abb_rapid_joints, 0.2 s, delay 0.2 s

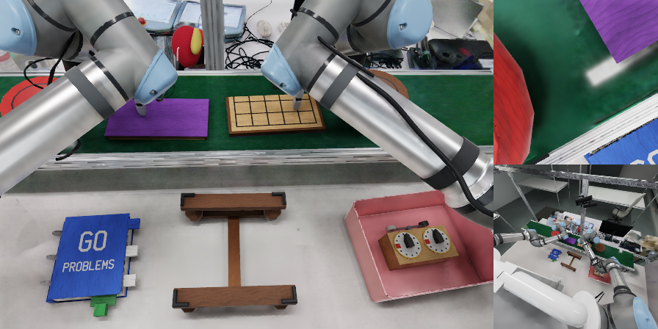R joints 60 -23 65 -234 -106 -99, 769 -198 31, -29 26 -92, 93 32 -20, 82, tips -31 82 209, -28 178 208, -24 122 123, -45 121 109, -64 116 91. L joints -57 -160 -62 55 104 106, 761 151 28, -31 -26 -92, 92 -34 -21, 79, tips 37 83 204, 31 176 204, 26 121 120, 47 120 105, 66 113 87. Camera 194 -24 623, 52 -8 -85, -7 -100 5
T_ROB_R: MoveAbsJ [59.6,-23.4,65.0,-234.3,-106.3,-98.8], vmax, fine, tool0;
T_ROB_R: g_MoveTo 81.7;
T_ROB_R: Set_thumb [-30.8,81.6,209.1];
T_ROB_R: Set_index [-27.8,177.8,208.3];
T_ROB_R: Set_middle [-24.2,121.8,123.1];
T_ROB_R: Set_ring [-45.5,121.2,108.8];
T_ROB_R: Set_little [-64.0,115.6,91.0];
T_ROB_L: MoveAbsJ [-56.7,-160.0,-61.5,55.4,104.2,106.3], vmax, fine, tool0;
T_ROB_L: g_MoveTo 79.1;
T_ROB_L: Set_thumb [36.7,82.7,203.6];
T_ROB_L: Set_index [31.3,176.3,203.8];
T_ROB_L: Set_middle [26.2,121.1,119.5];
T_ROB_L: Set_ring [47.3,119.6,105.0];
T_ROB_L: Set_little [65.7,113.3,87.2];

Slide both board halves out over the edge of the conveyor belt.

T_ROB_R: MoveAbsJ [59.4,-23.5,64.8,-233.9,-106.1,-98.7], vmax, fine, tool0;
T_ROB_R: g_MoveTo 78.7;
T_ROB_R: Set_thumb [-30.7,81.4,209.1];
T_ROB_R: Set_index [-27.8,177.9,208.3];
T_ROB_L: MoveAbsJ [-56.6,-159.9,-61.1,55.0,104.1,106.2], vmax, fine, tool0;
T_ROB_L: g_MoveTo 77.4;
T_ROB_L: Set_thumb [36.7,82.5,203.6];
T_ROB_L: Set_index [31.3,176.4,203.8];
